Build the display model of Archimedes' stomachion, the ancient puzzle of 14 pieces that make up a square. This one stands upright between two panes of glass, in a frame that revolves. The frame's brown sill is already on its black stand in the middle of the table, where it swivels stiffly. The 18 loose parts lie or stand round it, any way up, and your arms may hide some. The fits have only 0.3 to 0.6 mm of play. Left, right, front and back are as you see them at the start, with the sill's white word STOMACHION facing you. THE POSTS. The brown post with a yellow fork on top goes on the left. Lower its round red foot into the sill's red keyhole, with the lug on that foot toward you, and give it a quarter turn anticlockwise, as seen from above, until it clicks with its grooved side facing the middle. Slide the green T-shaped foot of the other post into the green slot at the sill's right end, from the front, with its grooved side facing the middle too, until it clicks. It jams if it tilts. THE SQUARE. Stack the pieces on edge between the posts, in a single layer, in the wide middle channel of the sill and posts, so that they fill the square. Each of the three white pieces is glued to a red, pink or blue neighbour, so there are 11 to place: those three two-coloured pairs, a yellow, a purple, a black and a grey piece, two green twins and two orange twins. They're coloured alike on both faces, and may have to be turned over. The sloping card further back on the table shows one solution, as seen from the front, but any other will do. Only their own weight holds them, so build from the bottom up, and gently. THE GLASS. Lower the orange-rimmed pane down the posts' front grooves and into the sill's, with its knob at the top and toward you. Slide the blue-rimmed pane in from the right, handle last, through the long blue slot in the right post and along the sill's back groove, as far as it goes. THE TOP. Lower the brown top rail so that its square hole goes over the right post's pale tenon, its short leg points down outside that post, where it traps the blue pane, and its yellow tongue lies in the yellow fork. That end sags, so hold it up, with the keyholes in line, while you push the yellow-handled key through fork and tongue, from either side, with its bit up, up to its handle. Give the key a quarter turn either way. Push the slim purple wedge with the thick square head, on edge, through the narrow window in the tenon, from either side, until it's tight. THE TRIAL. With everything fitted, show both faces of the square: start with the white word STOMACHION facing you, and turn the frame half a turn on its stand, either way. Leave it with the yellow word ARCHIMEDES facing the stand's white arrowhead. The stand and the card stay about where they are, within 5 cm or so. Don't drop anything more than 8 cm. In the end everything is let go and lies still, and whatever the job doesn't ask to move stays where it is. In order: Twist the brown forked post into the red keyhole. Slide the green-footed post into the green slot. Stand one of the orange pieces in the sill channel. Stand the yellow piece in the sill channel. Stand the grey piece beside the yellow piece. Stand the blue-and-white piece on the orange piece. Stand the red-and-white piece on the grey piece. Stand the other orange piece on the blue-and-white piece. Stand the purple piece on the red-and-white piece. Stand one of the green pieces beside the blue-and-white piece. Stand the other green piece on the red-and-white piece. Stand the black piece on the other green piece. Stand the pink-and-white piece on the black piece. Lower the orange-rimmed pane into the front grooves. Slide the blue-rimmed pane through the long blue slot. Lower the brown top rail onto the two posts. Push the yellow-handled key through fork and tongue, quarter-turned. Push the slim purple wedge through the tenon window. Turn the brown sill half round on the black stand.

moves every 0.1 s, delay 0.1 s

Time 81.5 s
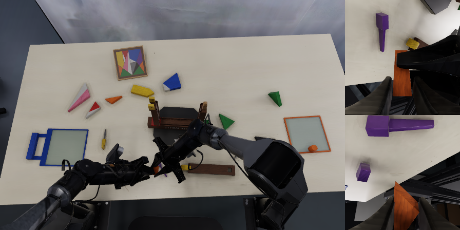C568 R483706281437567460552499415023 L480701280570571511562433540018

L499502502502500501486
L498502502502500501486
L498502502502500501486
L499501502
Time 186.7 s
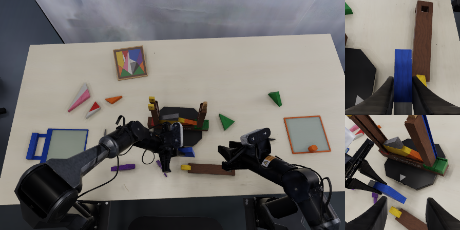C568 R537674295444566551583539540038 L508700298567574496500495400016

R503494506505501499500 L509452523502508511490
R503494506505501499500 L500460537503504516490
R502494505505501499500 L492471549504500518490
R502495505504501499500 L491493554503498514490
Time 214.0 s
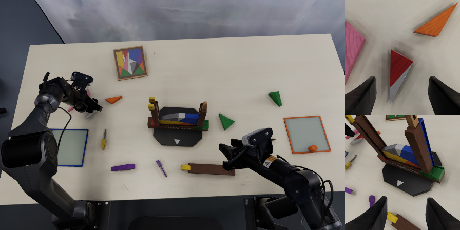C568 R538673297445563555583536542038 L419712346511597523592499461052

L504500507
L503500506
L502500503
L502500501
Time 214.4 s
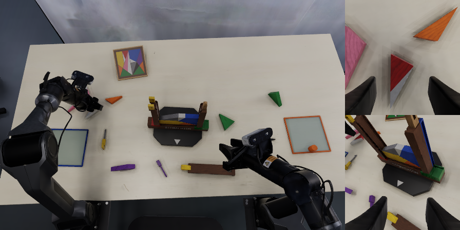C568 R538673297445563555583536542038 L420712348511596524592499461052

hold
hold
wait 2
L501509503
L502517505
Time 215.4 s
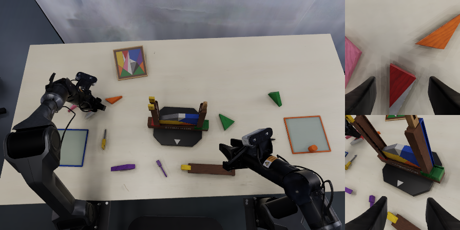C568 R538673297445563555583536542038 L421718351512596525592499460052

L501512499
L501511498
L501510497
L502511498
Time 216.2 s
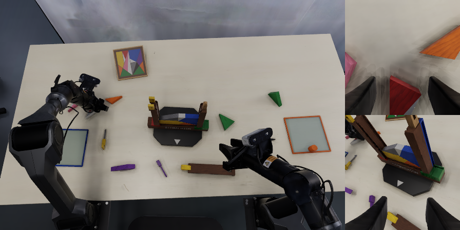C568 R538673297445563555583536542038 L421724353512596526592500460052

L500503496499500500460
L500503496499500500460
L500503496499500500461
L501503495498500500470
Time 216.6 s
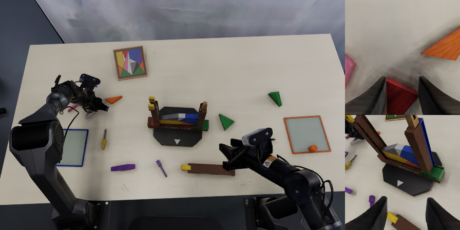C568 R538673297445563555583536542038 L421725353512596526592500460031

L501503496498500500470
L501503496499500500470
L500502496
L500502496
L500502496
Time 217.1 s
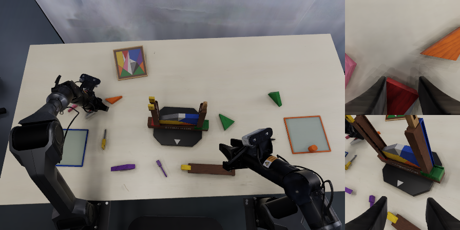C568 R538673297445563555583536542038 L421725353511596526592500460031

L500502497
L500502497
L500502497
L500502497
L501502497
L501502497
L501502498
hold
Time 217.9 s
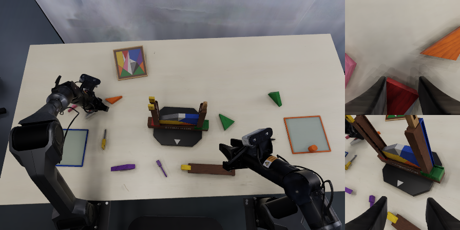C568 R538673297445563555583536542038 L421725353511596527592501460031

R488501502493499504500 L501493498
R475503504486499509500 L502485497499499499490
R458508506477499514500 L508482491498496497490
R447512507471500516500 L514480488498494495490
R438518506466502516500 L522479484498490493490
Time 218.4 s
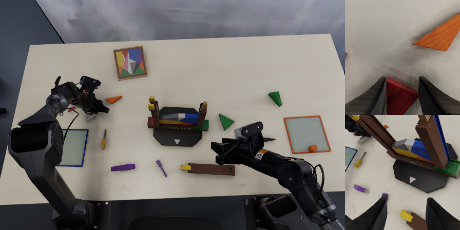C568 R530674298439567543579549536038 L423724349513597522592496462031

R433523504463504514500 L529479480497486491490
R433531500463506511495 L538481470494481488490
R435536496464507508495 L543482463492477486490
R443536493468507505500 L546483458490474485490
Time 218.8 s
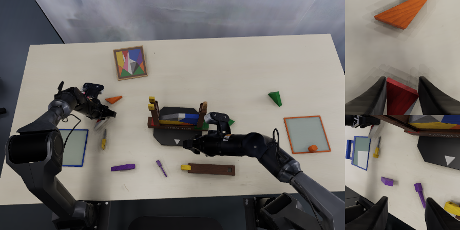C568 R509684298431571516573568508036 L433721338519597516596485477031

R450535491472507503500 L547483455489472484490
R462530490478506501500 L549484456487470484490
R470527490482505500500 L550484457485468484490
R482516493489503499500 L551483462483467485490
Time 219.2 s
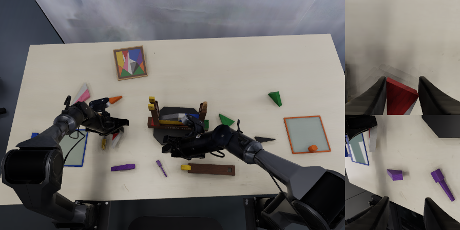C568 R493695295431572499571568483034 L448719321531595508594468510031

R491508496494502500500 L552483467481467485490
R496502498 L552482473480468486490
R498501498 L551481477479469487490
R499502497 L546481482481472489490
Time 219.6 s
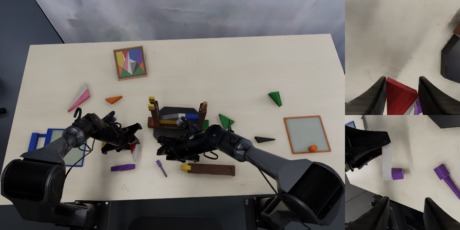C568 R490697295431572496571567477034 L465716307543590499579463550031

R499502497 L542481485482474490490
R499502498 L534483489485479492490
R500501499 L528484492488483493490
R500501499 L519487498494490495490
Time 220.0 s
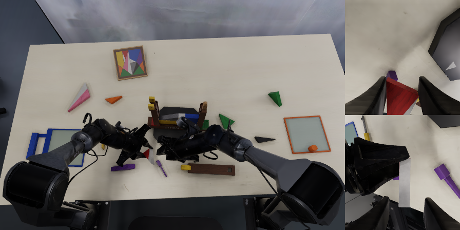C568 R490698295431572496571566476034 L477713301551585492559471576031

L511489503498495497490
L507490506501498498490
L505490507502499498490
L505490508503499498490
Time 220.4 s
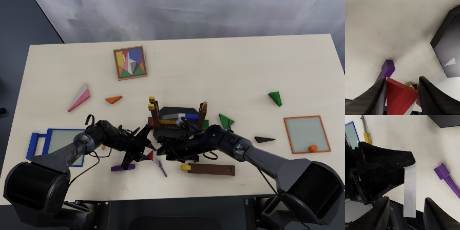C568 R490698294431572496571566476034 L479713299553584491553475581031

L505490508503500498490
L504492508503500498490
L504494506503500498490
L502496504
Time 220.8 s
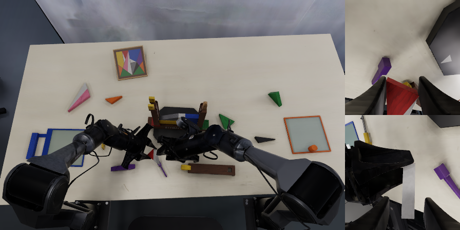C568 R490698294431572496571566476034 L480711300554584492553474581031

L501497503
L500499502
hold
hold
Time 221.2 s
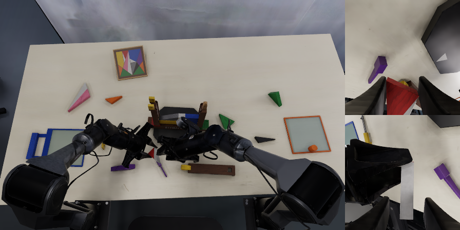C568 R490698294431572496571566476034 L480710301555583493552472581031

hold
R496505499500499500500
R492509499499498500500
R493507500
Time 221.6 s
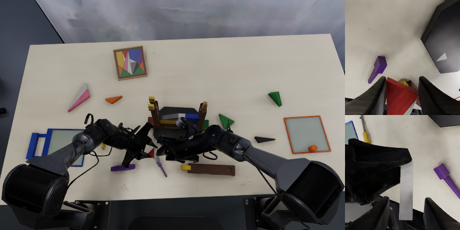C568 R489699294431572495571566476034 L480710301555583493552472580031

R492506501
R491504501
R491505501
R492503501
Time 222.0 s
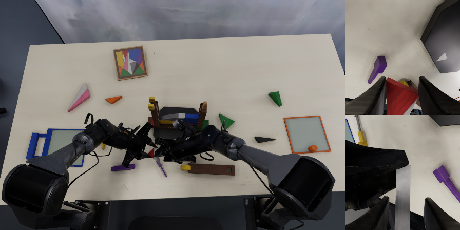C568 R487702294432573494572565476034 L480710301555583493552472580031

R493503502
R492503502
R492504502
R493502501
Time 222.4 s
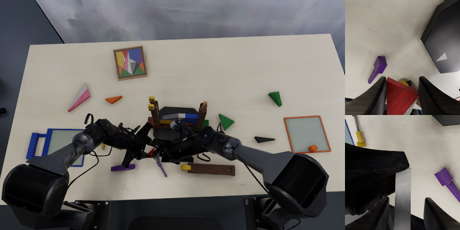C568 R485704294432573494572565476034 L480710301555583493552472580031

R496500501501499500465
R497498501501499500465
R498498502501499500480
R500500500500499500485
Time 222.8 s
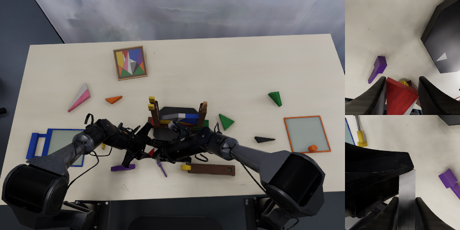C568 R484704294431573495571566476015 L480710301555583493552472580031

R500500501500500500485
R499500500500500500485
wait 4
L500500500500500500524
L500500500499500500524
L500500500499500500519
hold
